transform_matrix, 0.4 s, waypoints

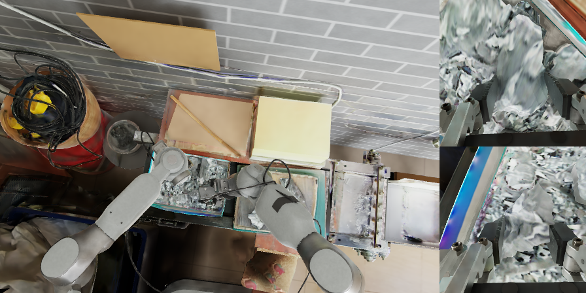R 490 128 33, -17 55 -82, 95 30 0, 40. L 565 205 39, 0 0 -100, 70 -72 0, 50. Camera 459 47 1253, 18 3 -98, 14 -99 0
right matrix: -0.245 0.954 -0.174 0.490 0.780 0.300 0.549 0.128 0.576 -0.001 -0.817 0.033; gripper: 0.040
left matrix: 0.718 0.696 0.000 0.565 0.696 -0.718 0.001 0.205 0.000 -0.001 -1.000 0.039; gripper: 0.050

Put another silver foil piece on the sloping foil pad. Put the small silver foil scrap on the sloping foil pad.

right matrix: -0.243 0.955 -0.172 0.489 0.783 0.297 0.546 0.119 0.572 -0.002 -0.820 0.067; gripper: 0.016
left matrix: 0.723 0.691 0.005 0.565 0.691 -0.723 0.006 0.198 0.008 -0.001 -1.000 0.069; gripper: 0.028
